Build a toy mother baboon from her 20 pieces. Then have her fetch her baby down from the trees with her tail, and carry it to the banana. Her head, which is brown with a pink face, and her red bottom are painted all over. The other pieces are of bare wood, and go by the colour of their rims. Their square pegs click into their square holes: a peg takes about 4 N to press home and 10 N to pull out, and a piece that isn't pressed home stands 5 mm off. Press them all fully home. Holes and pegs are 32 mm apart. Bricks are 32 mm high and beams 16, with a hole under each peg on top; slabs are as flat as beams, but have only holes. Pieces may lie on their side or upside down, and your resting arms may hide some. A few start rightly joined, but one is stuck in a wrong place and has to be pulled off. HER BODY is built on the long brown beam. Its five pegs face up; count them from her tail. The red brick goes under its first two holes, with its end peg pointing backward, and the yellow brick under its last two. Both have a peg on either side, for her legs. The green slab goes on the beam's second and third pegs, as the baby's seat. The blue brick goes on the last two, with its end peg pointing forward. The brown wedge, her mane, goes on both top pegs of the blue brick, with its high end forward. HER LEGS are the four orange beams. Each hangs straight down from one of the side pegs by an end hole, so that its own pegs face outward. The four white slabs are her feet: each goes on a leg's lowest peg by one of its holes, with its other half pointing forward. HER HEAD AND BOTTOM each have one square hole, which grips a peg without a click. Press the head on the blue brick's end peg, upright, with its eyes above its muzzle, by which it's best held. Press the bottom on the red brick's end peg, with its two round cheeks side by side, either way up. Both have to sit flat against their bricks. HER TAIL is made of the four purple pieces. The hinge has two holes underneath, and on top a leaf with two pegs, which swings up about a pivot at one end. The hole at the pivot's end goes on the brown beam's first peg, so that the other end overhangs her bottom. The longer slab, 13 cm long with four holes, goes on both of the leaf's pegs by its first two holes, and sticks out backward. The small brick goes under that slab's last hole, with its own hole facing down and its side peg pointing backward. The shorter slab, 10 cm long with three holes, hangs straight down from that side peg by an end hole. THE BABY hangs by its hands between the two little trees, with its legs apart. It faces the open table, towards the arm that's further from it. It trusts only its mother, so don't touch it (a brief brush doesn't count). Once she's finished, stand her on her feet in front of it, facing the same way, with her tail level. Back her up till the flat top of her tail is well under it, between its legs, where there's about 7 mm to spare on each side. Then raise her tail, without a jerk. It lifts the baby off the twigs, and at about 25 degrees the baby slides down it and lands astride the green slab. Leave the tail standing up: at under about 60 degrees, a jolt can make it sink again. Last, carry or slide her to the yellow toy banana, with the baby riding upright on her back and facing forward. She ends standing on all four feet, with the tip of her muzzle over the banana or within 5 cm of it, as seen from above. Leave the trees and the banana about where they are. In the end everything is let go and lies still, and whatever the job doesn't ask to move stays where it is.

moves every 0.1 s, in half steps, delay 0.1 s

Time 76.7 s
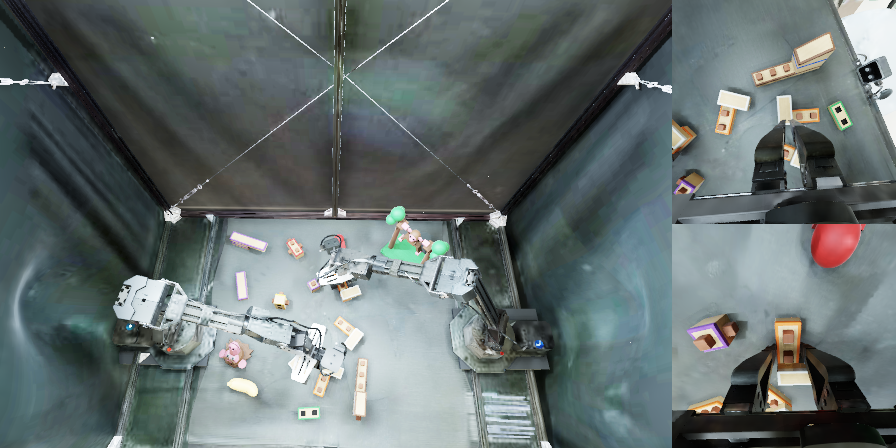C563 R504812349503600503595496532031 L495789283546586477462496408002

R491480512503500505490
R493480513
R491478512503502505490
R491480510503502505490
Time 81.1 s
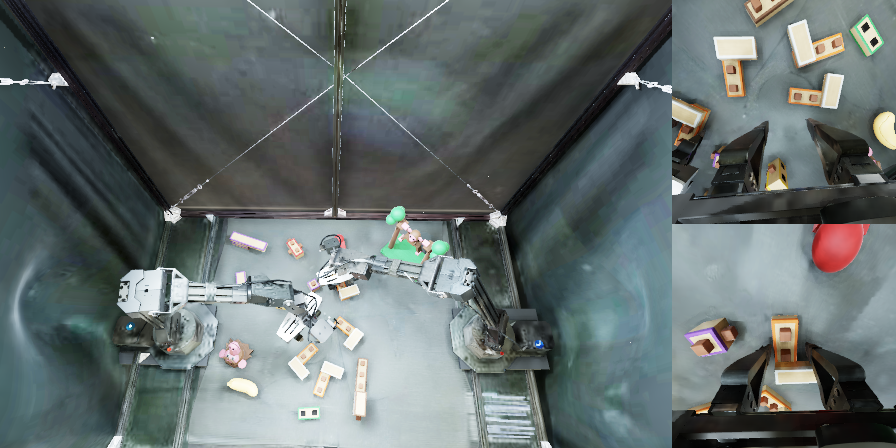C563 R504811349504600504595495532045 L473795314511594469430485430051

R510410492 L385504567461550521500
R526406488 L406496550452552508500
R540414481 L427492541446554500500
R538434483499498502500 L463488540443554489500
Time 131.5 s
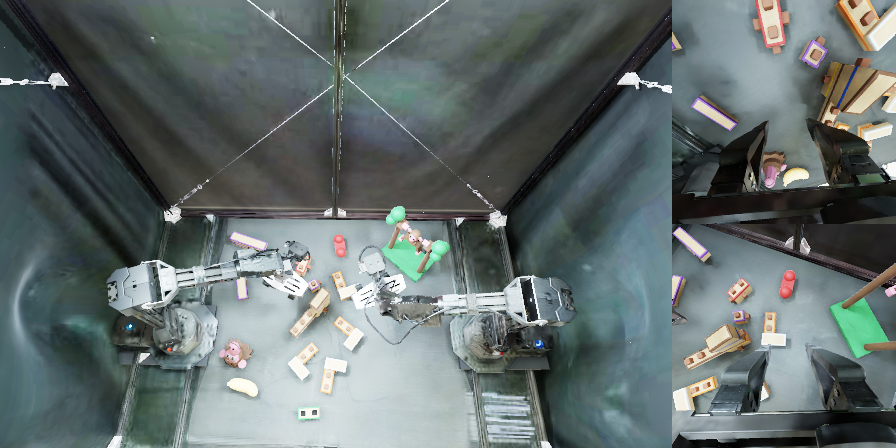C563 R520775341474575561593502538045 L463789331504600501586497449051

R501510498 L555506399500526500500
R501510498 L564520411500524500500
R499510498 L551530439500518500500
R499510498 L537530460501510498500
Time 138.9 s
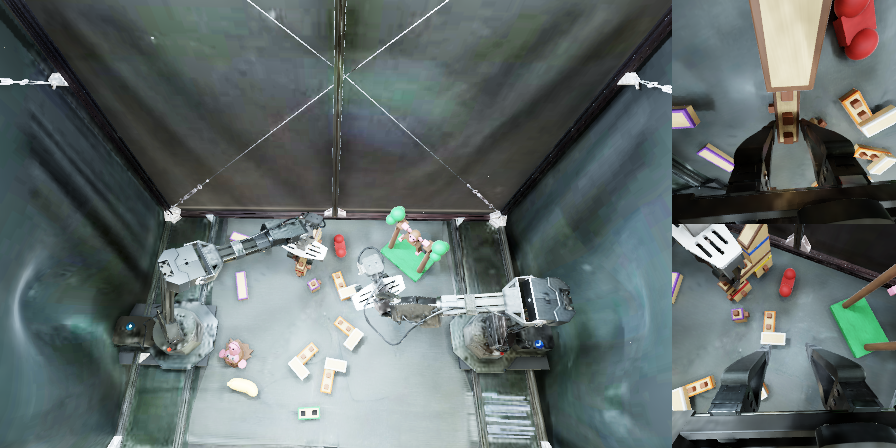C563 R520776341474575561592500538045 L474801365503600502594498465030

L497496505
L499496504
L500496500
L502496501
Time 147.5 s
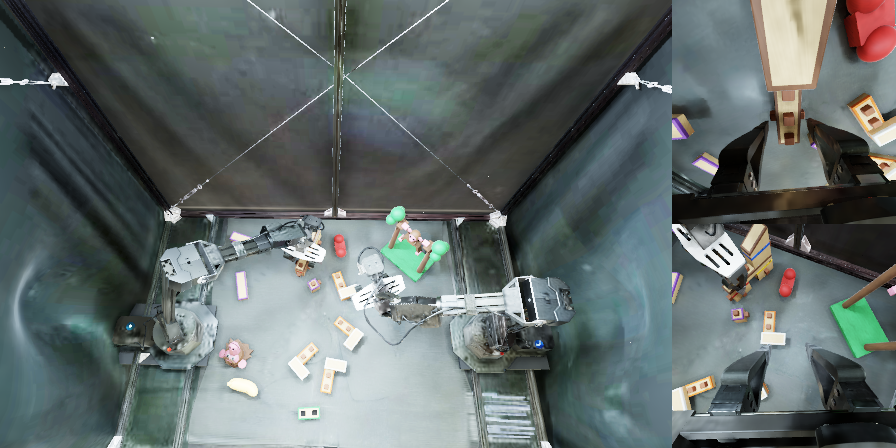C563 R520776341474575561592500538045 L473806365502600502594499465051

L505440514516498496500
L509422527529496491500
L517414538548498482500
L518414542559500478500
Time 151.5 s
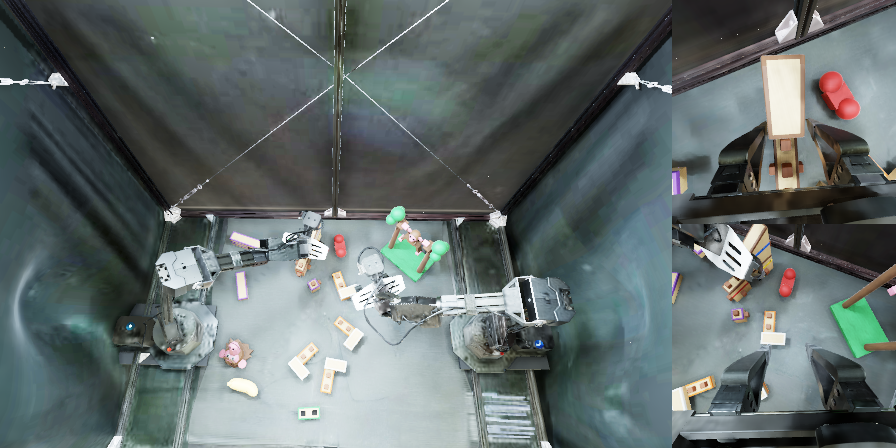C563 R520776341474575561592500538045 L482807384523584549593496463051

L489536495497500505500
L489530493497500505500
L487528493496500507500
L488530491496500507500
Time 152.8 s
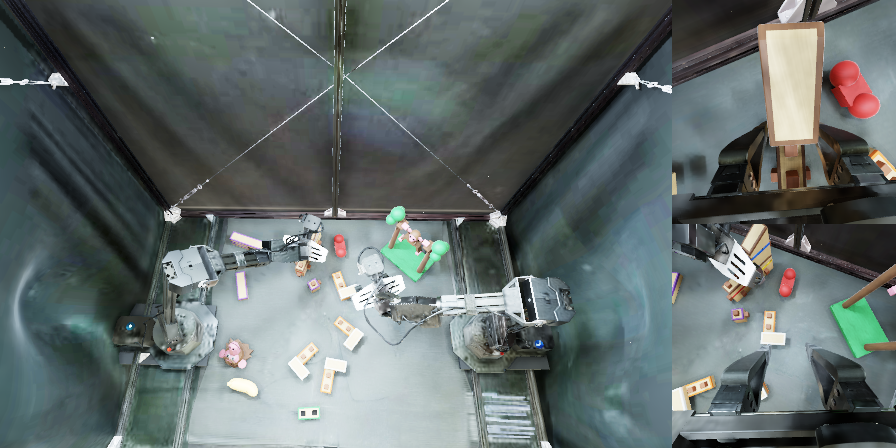C563 R520776341474575561592500538045 L480812383521585548593497464051

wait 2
R500500500500500500510 L502498501500500500460
R500500500500500500510 L500498500500500500460
R500500500500500500506 L502498499500500500462
L502498501500500500470
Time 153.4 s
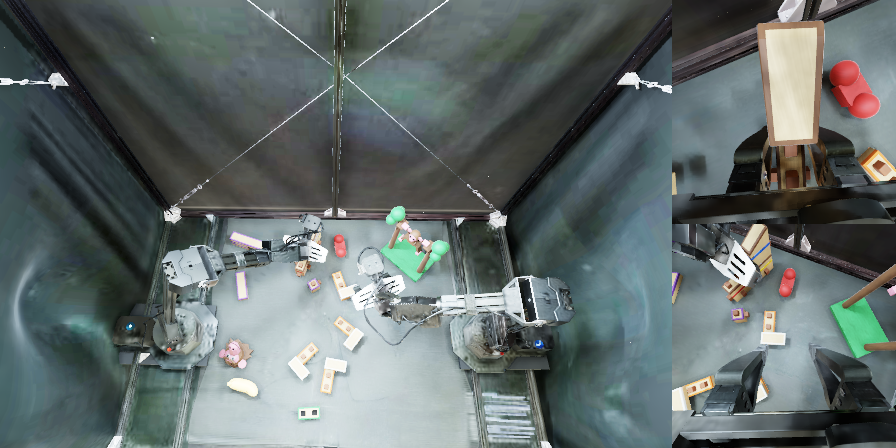C563 R520776341474575561592500538055 L480812383521585548593497464030

L502498501500500500470
L502498501500500500470
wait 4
L502494501
L501488502
R492504514504504501500 L499466502
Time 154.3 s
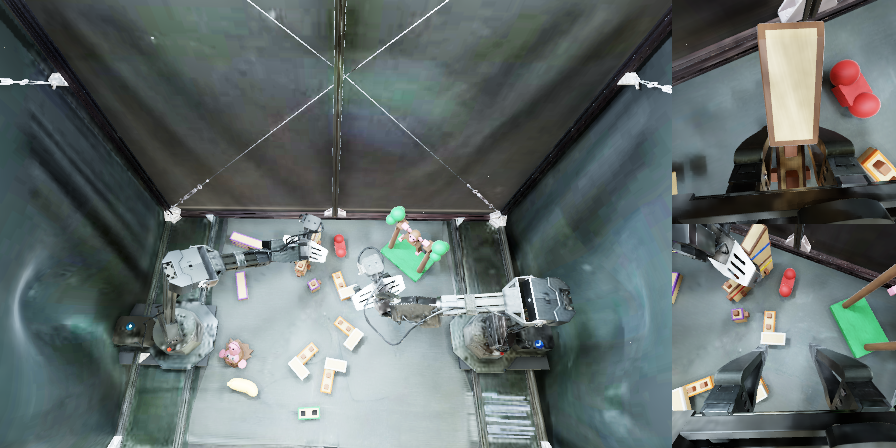C563 R520776341474575561592500538055 L480812383521585548593498464030

R485508527508508500500 L498446499
R469522562518518503500 L491404496
R456528590526526505500 L486368492506498493490
R445542618533530509500 L477356484506500493490
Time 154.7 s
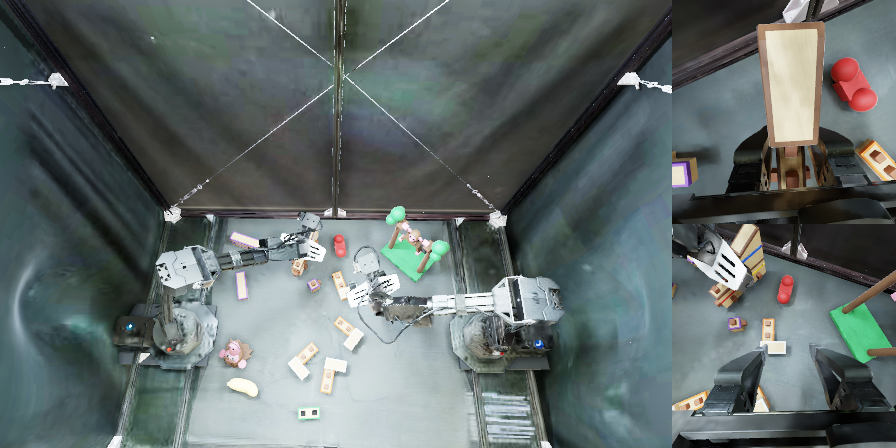C563 R515780349479569569595498530055 L477803382518587547593500464031

R438550635539530510500 L471364476504502493490
R443558630535524509500 L473394476502502494490
R452562620531518508500 L479422478
R468552591523512508500 L489456487
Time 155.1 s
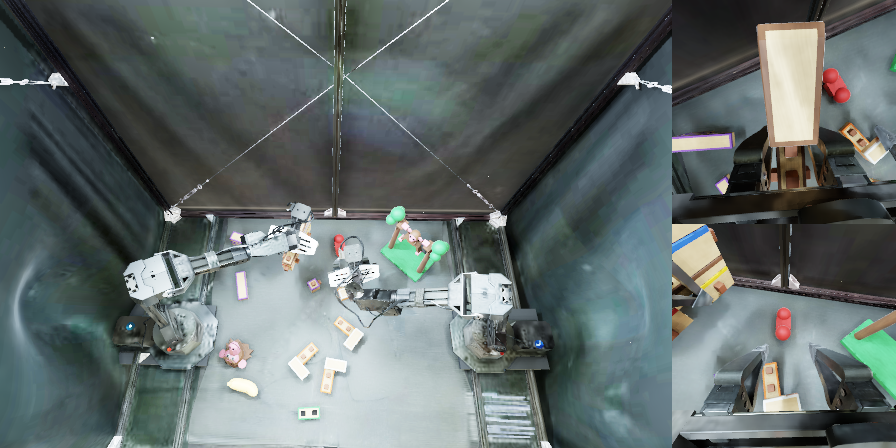C563 R505793373488552585599500514055 L471785378519586547593499464031

R478542569515506506500 L498474493
R487522542509502504500 L501484496
R492510525 L501486496
R495500513 L503484497
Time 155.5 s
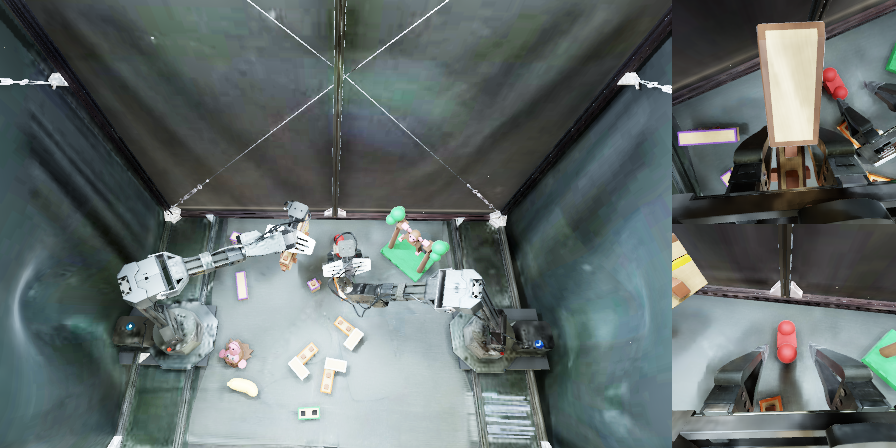C563 R503799379489547587599500513055 L471784378519587547593499464031

R497492510 L503484497
R500490508 L501488498
R500490508 L500494500
R500490508
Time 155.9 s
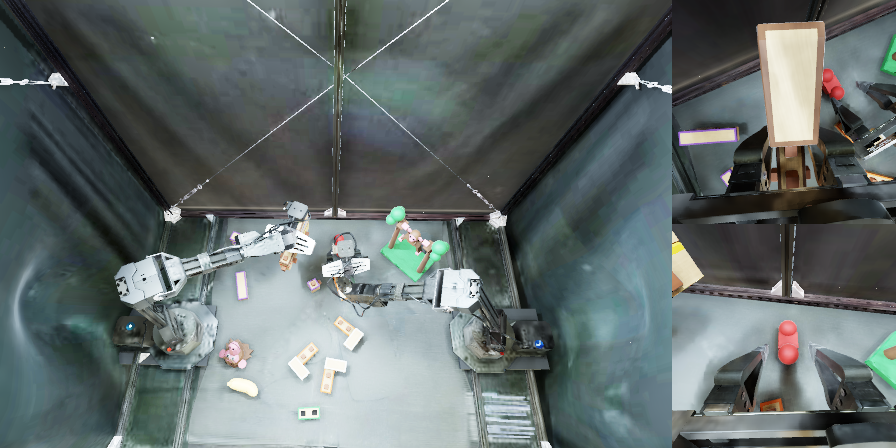C563 R503799379488547587599500513055 L471782377520586547593498464031

R500490508
R502492507
R503492505
R499492502
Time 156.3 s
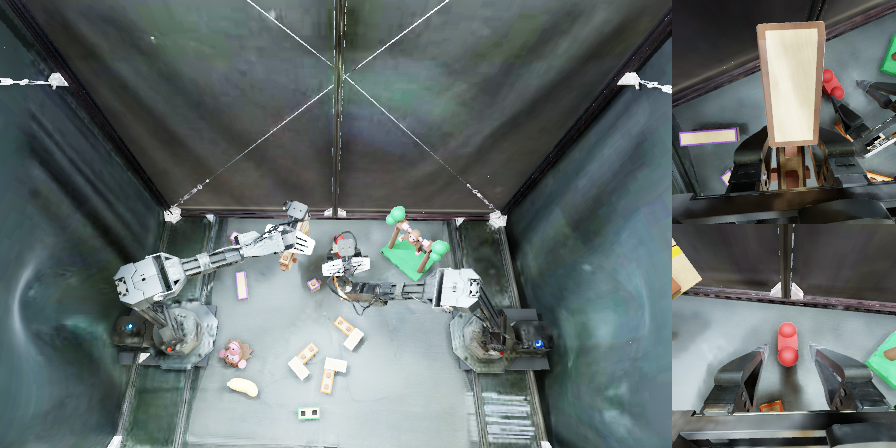C563 R503799380489547588599501512055 L471782377520586547593498463031

R498494499
R498494499
R498494499
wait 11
R499516512
R498532524
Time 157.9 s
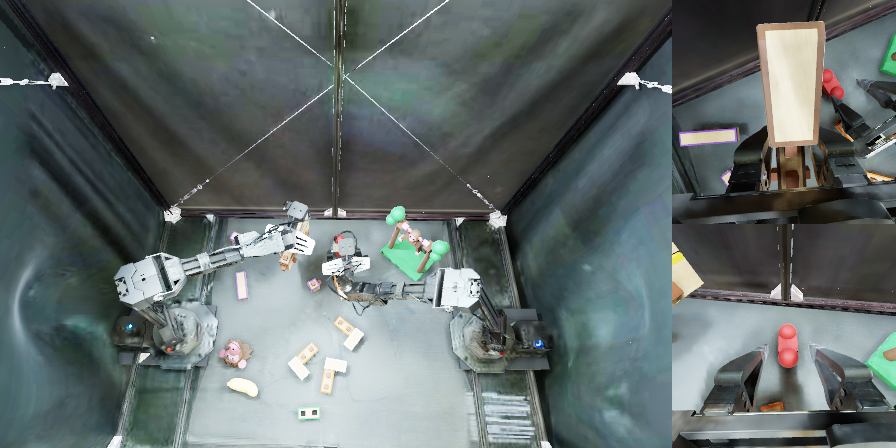C563 R503798380488546588599502512055 L471782377520586547593498463031

R498548532
R499562535
R500560531
R499556527
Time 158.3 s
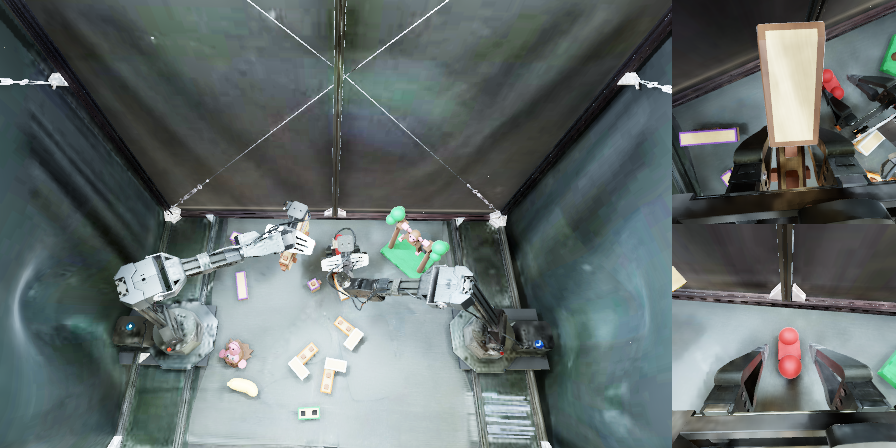C563 R502804386488546588599503512055 L471782377520586547593498463031

R501546521
R502538515
R502528507
R503522503
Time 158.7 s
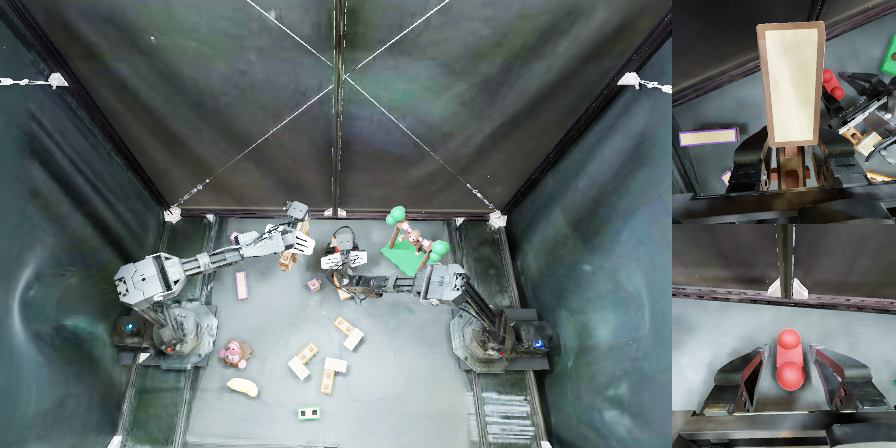C563 R501807389488546588599502512055 L471782377520586547593498463031

R502520499
R504522499
R504520499
R502516499
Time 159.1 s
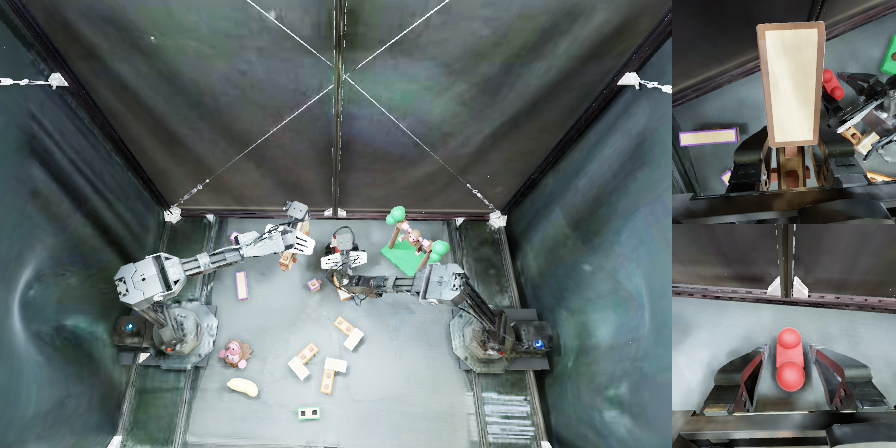C563 R501809389488546588599502512055 L471782377520586547593498463031

R502510501
R500504500
hold
hold
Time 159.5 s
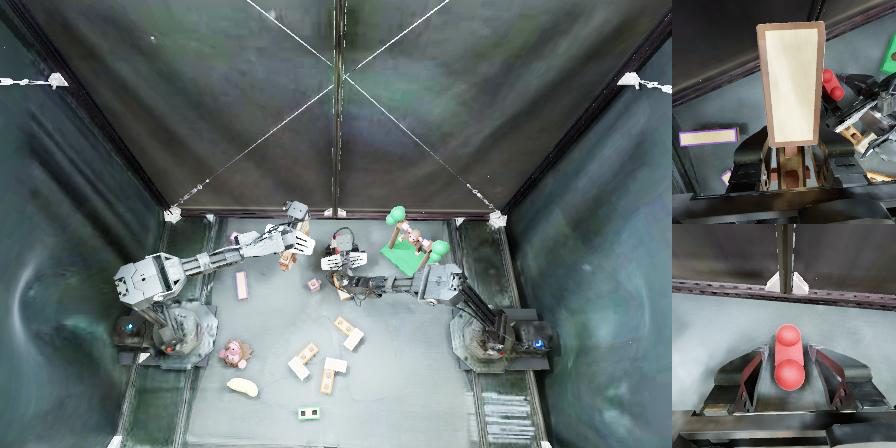C563 R502810389489547588599501512055 L471782377520586547593498463031

hold
R500500500500500500460 L500504492495492497490
R502500501500500500460 L500506484489486493490
R502500501500500500460 L503512464478472488490
R502500501500500500466 L508512446470460482490
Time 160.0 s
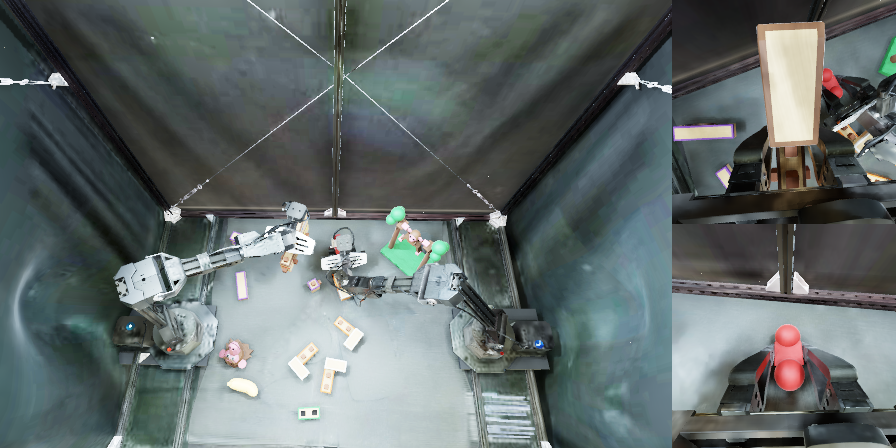C563 R502810389489547588599501512035 L471783375520588544596493472031

R502500501500500500466 L511512426458446479490
R500500500500500500466 L516510413450438477490
R502496499 L520506406445434480490
R507492498 L526500401443434481490
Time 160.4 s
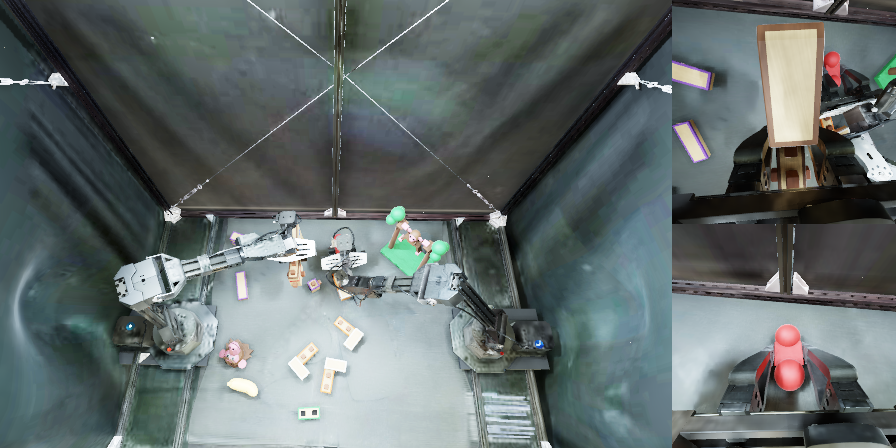C563 R502810389489546588599501512035 L473786360518595525597478513031

R515474498 L529500398442434485490
R524458496 L529502396441434489490
R527426482500506508490 L529508398439434495490
R529404468500510515490 L529514398438434498490
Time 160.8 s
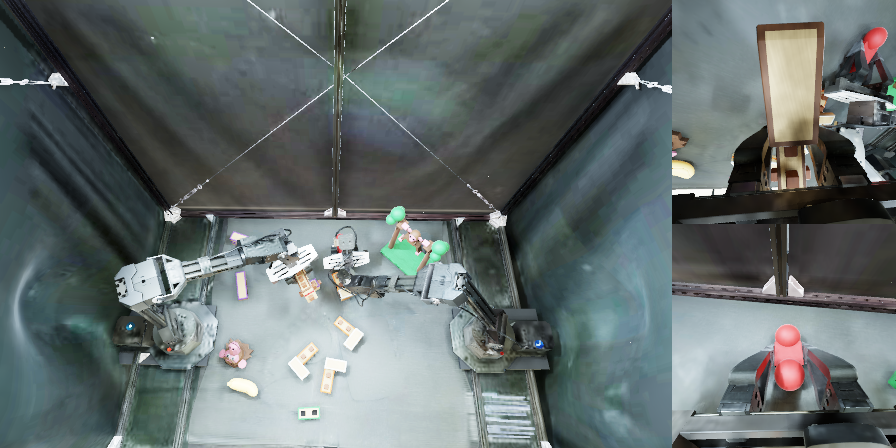C563 R505805389490547588599503510035 L478786342521598499579484559031

R530386442502516525490 L526520401439434505490
R527376414500520533490 L520526400435434510490
R533376391496524540490 L517526411440442515490
R541380381493526544490 L514524423446448517490
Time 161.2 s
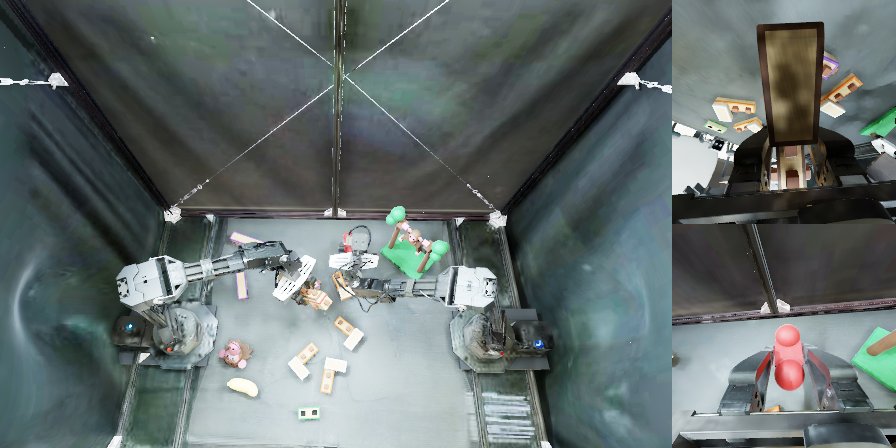C563 R510784377493545589598521497035 L482786327525593475549510587030

R544394377489528543490 L511520443459462514490
R545406375485528542490 L505520458470474513490
R523422372481528541490 L500518475481486510490
R503434371477528540490 L498518485488492507490
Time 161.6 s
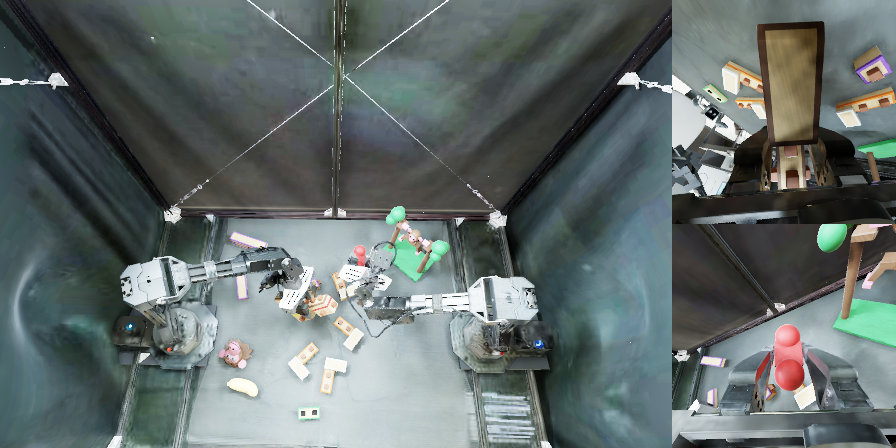C563 R518767357496551586586546477035 L484787319527589464533527590030

R469446366474526537490 L496518491492496508490
R449454361473524534490 L496518493492496508490
R446480381477516523490 L498518493492496506490
R448504400482510514490 L498518493494496507490
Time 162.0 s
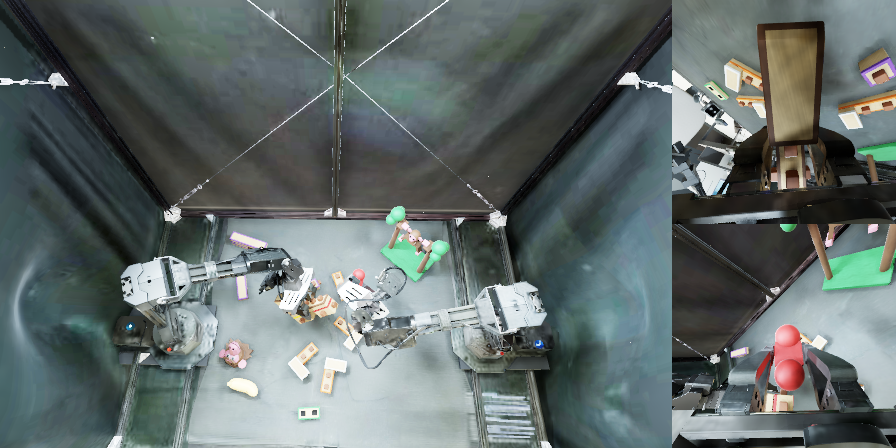C563 R512758334497563578569558456035 L484787319526589462532529590030

R457518435488506507490 L498512493495498505490
R463524461493502502490 L497508495
R474522481 L499504498
R483516487
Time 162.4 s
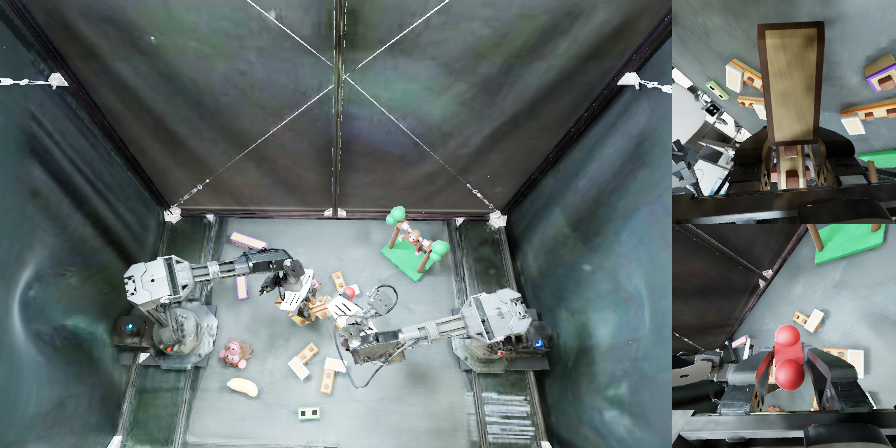C563 R506761327498567575565558450035 L484789318525589461530531590030

R490510489
R492506490
R494504490
R494502490
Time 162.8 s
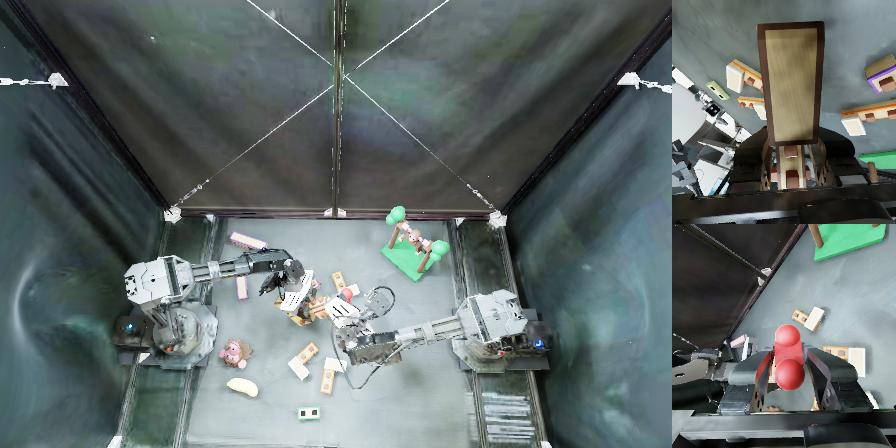C563 R505762327498567574565558450035 L484789318525589460530532590030

R494502490
R494502490
R496504493
R497502495
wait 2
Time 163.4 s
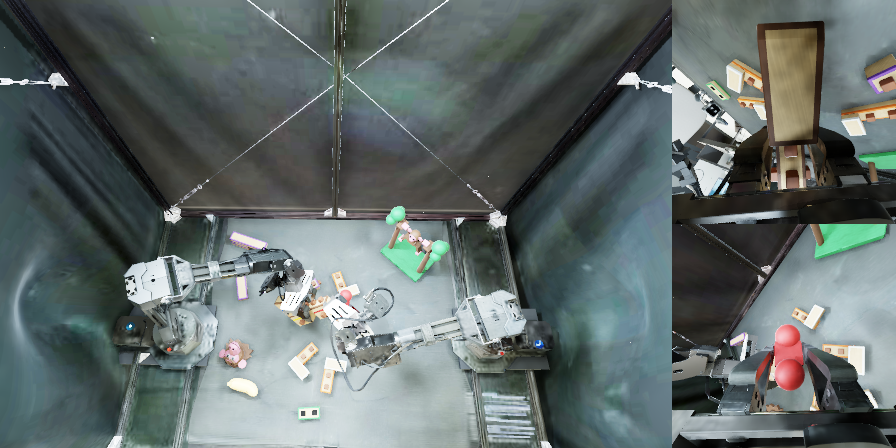C563 R504763326497567574565557451035 L484789318525588460530532590030

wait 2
R498502501
R496506501499502502490
R496506501
R496506501
R496504501
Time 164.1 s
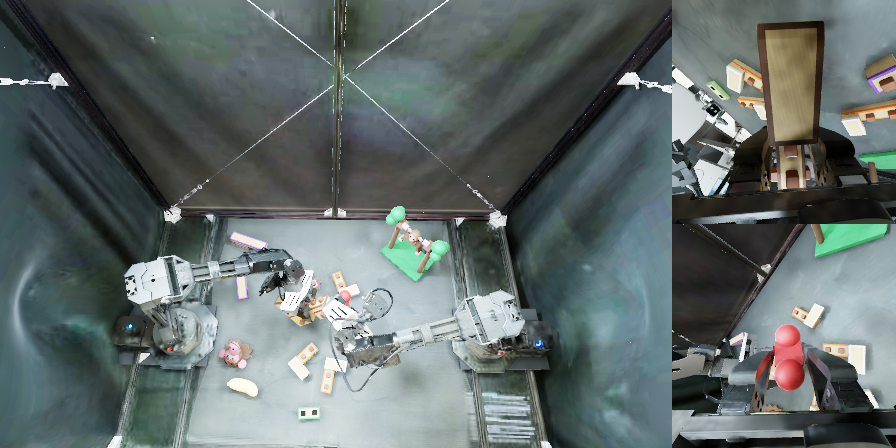C563 R504763326497567574566557451035 L484789318525588460530532590030

R496504501
R496504501
R498504501
R497504503
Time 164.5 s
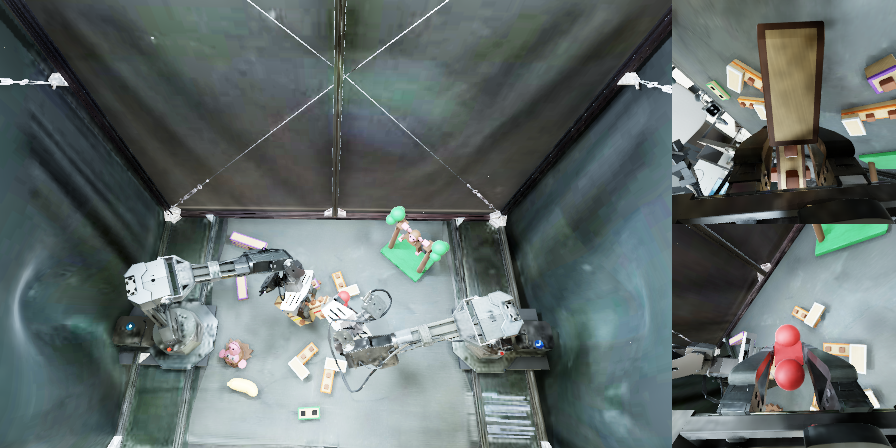C563 R503764325497567574565557451035 L484789318525588460530532590030

R495502503
R495502503
R497504503
R497504503
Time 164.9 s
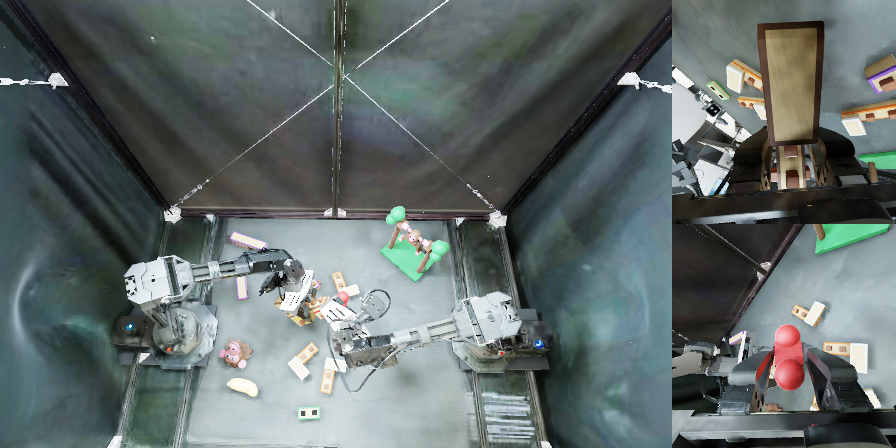C563 R503765325497567574566557451035 L484789318525589460530532590030

R497504503
R499502504
R499502504
R499502504
R499502504
R499502504
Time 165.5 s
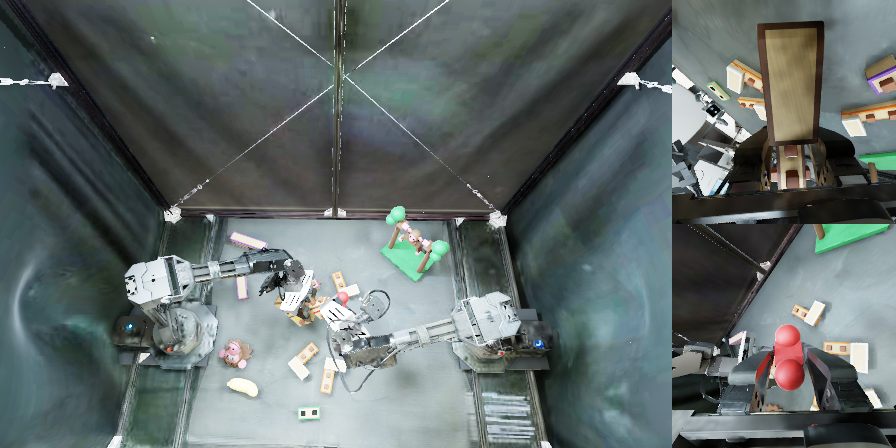C563 R502765325497567574565558450035 L484789318524589460530532590030

hold
R499502502
R500504500499500498490 L502498501
R502504501
R502504501 L502496501
L502496501501500498490
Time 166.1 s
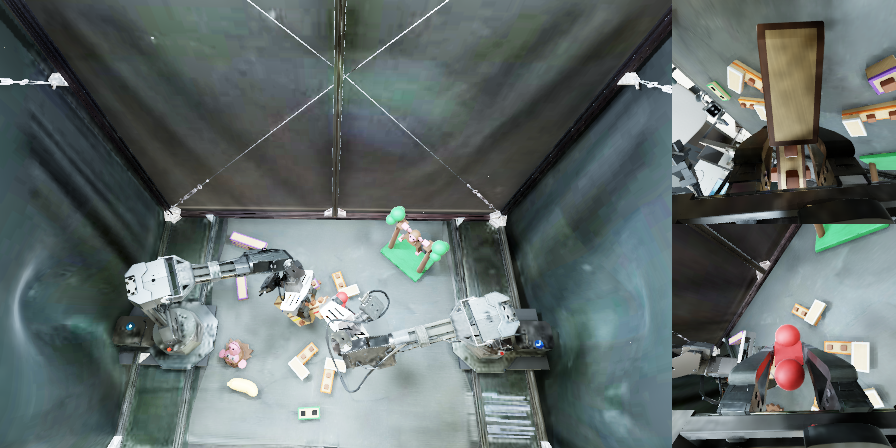C563 R502766325497567574565557450035 L484789318524589460530532590031

R504502499 L503498503
R504502499 L501498502
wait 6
R496502499 L502498501
R490504497499498502490 L504496499501498498490
R489506495 L508494500
R487508493497496503490 L512490501502496494490
R486512492 L512490503502496494490
R486510492 L510490503
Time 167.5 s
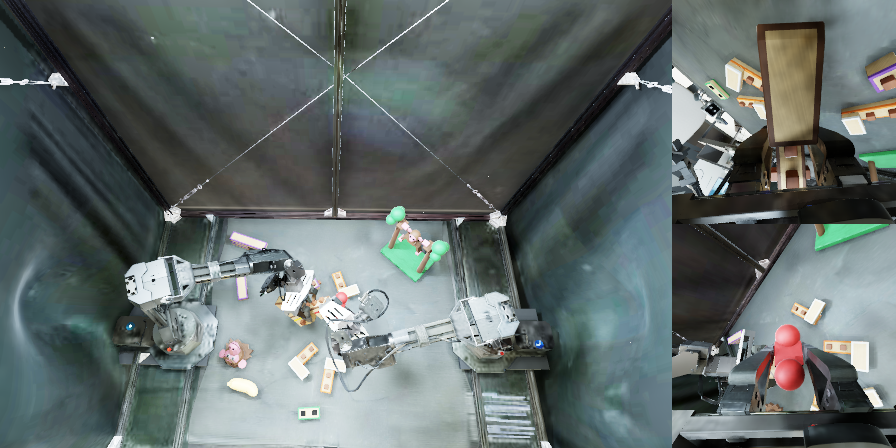C563 R502766325497568573565557450035 L485789318526588461530531590031

R486512492 L508490502
R482514491 L510488503
R484512492 L510488503
R484510490 L512488501499496496490
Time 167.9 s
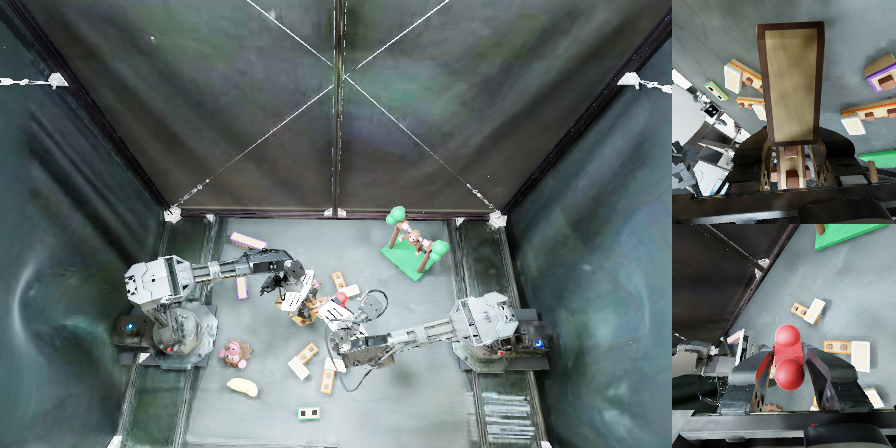C563 R501767325497568573565557450035 L484789318525589461531531590031

R486510492 L512486501500496494490
R486512490 L512486501499496496490
R489506495 L508490500
R492504498501500502490 L502494499498498499490
R496500501 L499498498
R496502499 L501498498
R494502498
R494502498
R496502499
R494502498
R496502499
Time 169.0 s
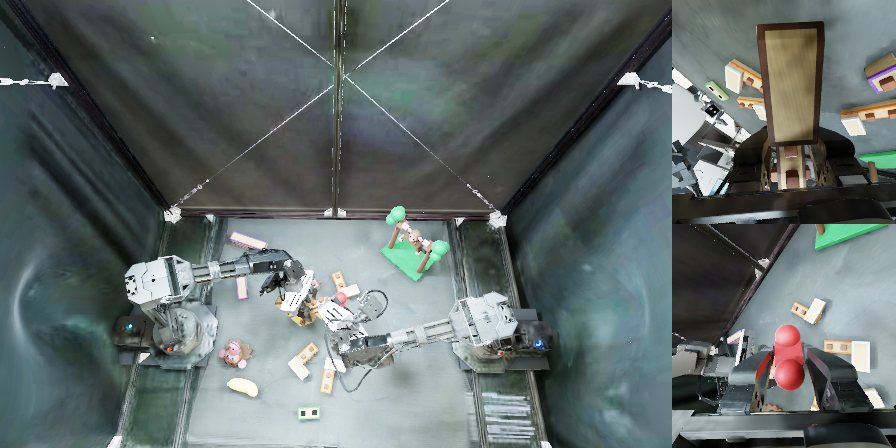C563 R501767325497568573565557450035 L484789318525589461530531590031

R496502499
R496502499
R496502499502502501490
L501496502
R493504494 L503494503
R490508489 L508490502501498498490
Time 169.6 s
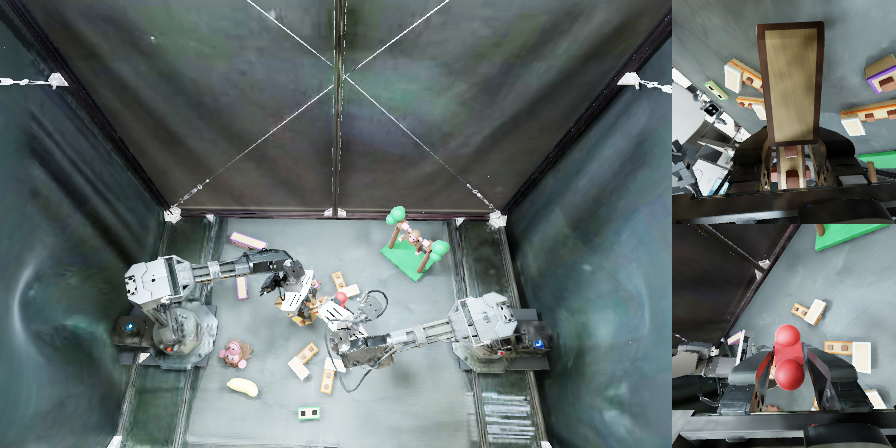C563 R501767326498567574565557450035 L484790318525589461530531590031

R490508489 L510488503
R490508489 L512488503501498496490
R488510489 L514486502500496494490
R487512488 L514486504500496494490
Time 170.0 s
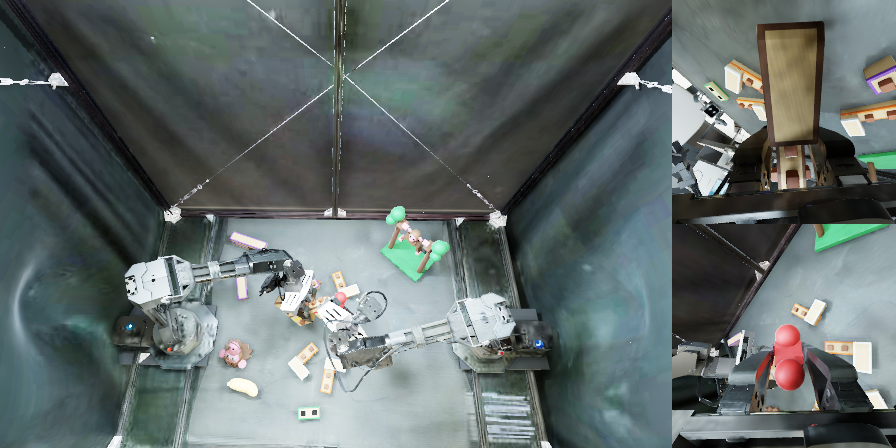C563 R501767326499567575565557450035 L484790318525589461530531590031

R487512488 L514486502500496494490
R487510486 L514484502500496494490
R487508486 L516484502500496494490
R487510486 L516484502500496494490
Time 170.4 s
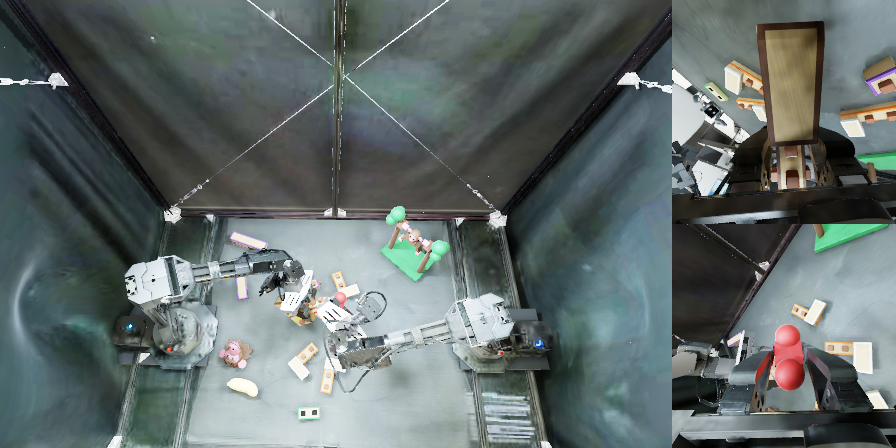C563 R501767326499566575565557450035 L484790318525589461530531590031

R492506492499498502490 L510488501499498496490
R495502495501500502490 L506490500499498498490
R499500498 L501494498498500499490
R501498498502502501490 L501496498
L500496500
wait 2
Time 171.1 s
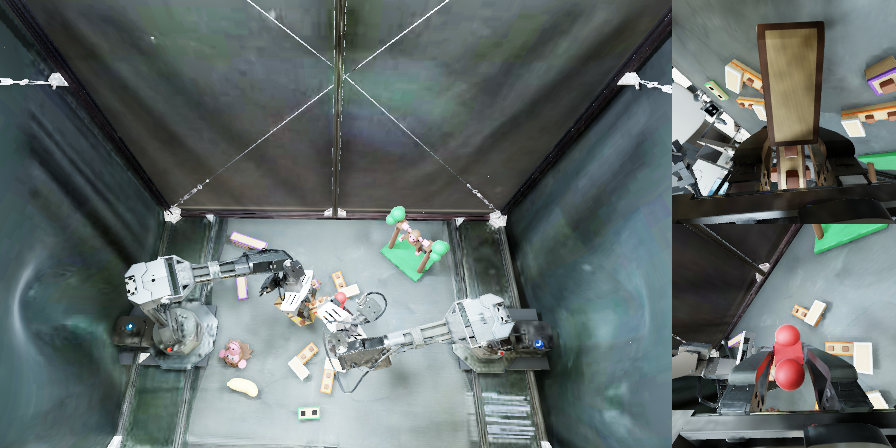C563 R501767326500566575564558450034 L484790318525588461529532590031

hold
hold
hold
hold
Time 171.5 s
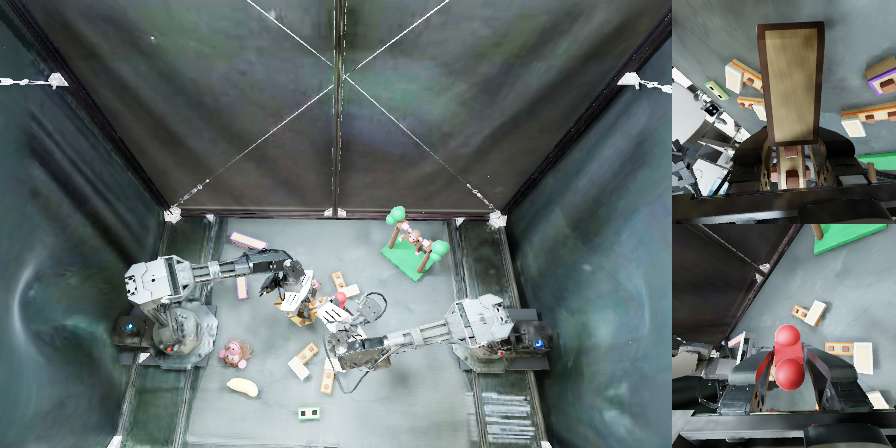C563 R501767326500566576564558450034 L484790318525588460530532590031

hold
R497502495499498502490 L501496502
R496502493 L503496503
R492506490498494501490 L509494504502498499490
R489510487498492501490 L515488506503496495490
R487510486498492501490 L517488506503496495490
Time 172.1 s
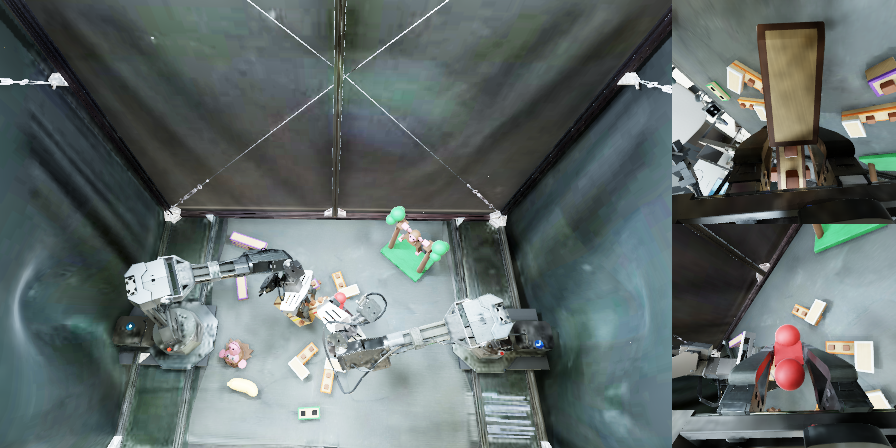C563 R501767325499566575564558450034 L483790318524589460530532590031

R489510487498492501490 L518486509502496492490
R487512486498492501490 L519484507502496492490
R484516483498492501490 L521484507502496492490
R484516483498492501490 L520484509502494492490
R486514484498492501490 L521484507502494492490
R486514484498492501490 L521484506502494492490
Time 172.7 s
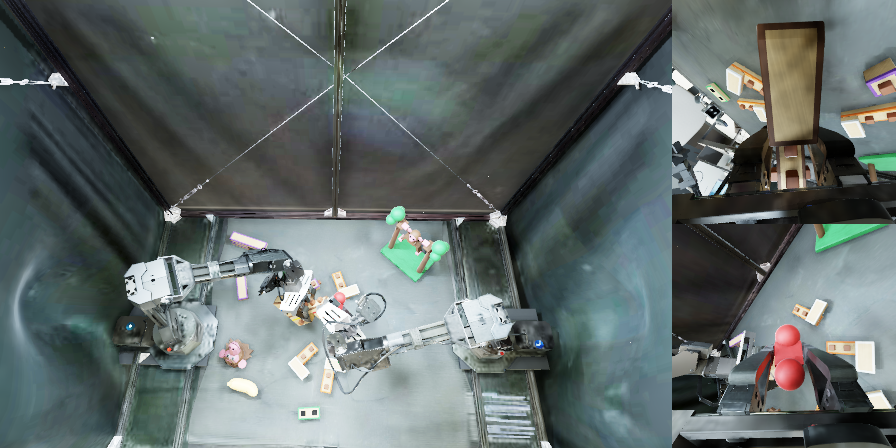C563 R500767326499565576564559450034 L483790318524589461530532590031

R486514484498492501490 L521484506502496492490
R489508487498494501490 L517488505502496494490
R492506490 L512490501499496496490
R495502495500496500490 L508494500499498498490
R499500496500498500490 L504496499500498500490
R499500496 L504496499
R499500496 L506496500
R499502496 L506496500
R499502496 L506496500
R499500496 L506496500
R499502496 L506496500
R499502496 L506496500
R499500496 L506498502
R499498496 L505498503
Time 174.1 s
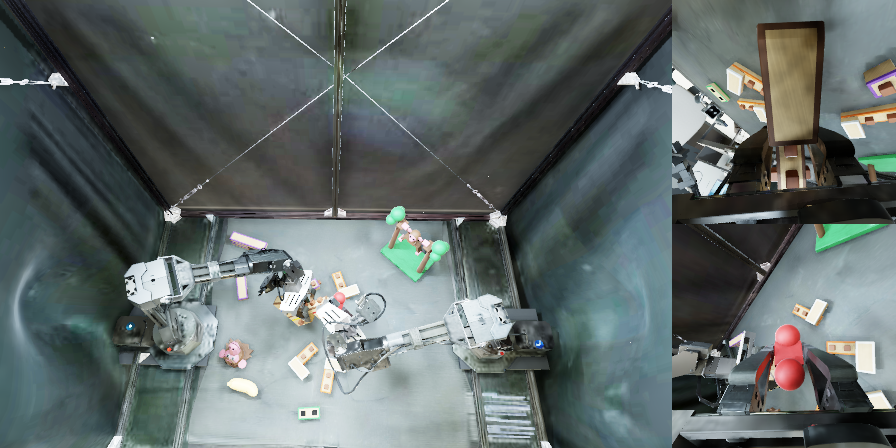C563 R500767326499565576564559450034 L483790318524589461529532590030

R505494497 L504498501
R509492498 L502498501
R512486501500500500490 L500500500
R514484504
R516484502
R520484501502500501490 L498504501
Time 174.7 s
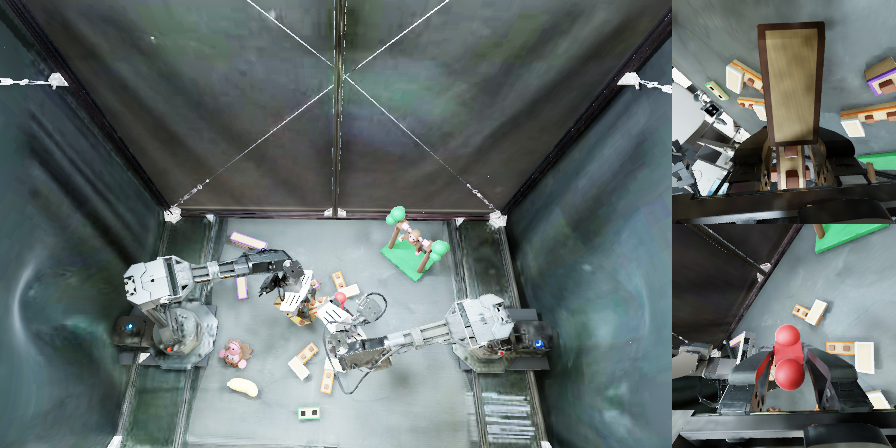C563 R501766326499565576564559450034 L484789318526588461529532590031

R522486502 L495506503
R516486502 L493506502
R514486504 L493506502
R512484503 L493506502
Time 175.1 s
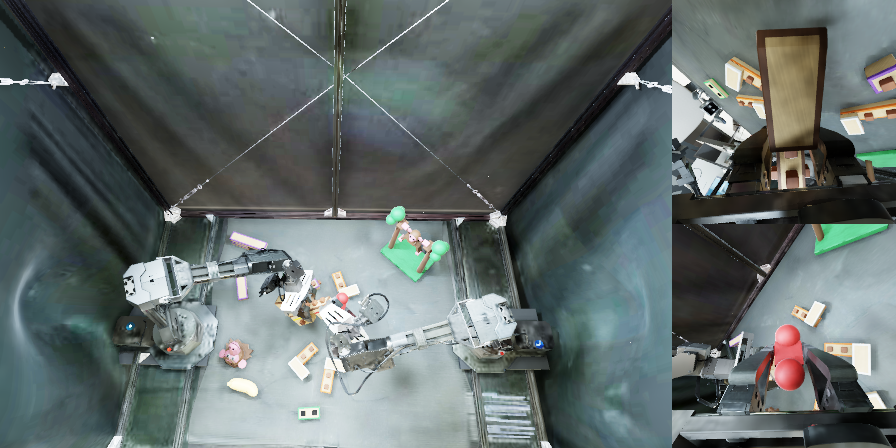C563 R502767325499565576564559451034 L484789318526588461529531591031

R512484503 L494506500
R511484505 L495506503
R509486504 L496506501
R505490503 L498504499
